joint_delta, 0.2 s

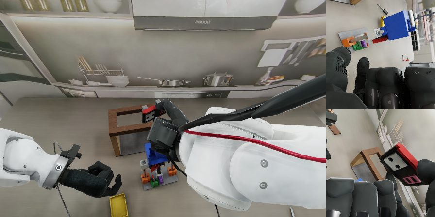R joints -13 -50 12 -136 133 -17 -89, 392 13 385, 83 54 15, -14 -7 99, 39, tips -26 -123 181, -23 -177 181, -15 -132 119, 0 -126 108, 13 -127 98. L joints 154 44 -102 -106 120 37 26, 360 148 147, 61 -21 -76, -38 -92 -5, 20, tips -8 141 187, -8 170 181, -9 142 118, 2 139 106, 16 129 87. Camera 96 -6 694, 72 1 -69, 3 -100 1

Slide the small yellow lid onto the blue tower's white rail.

R555468397522499410496494t499500500i499499500l500500500 L501500499500499500501499i500500500
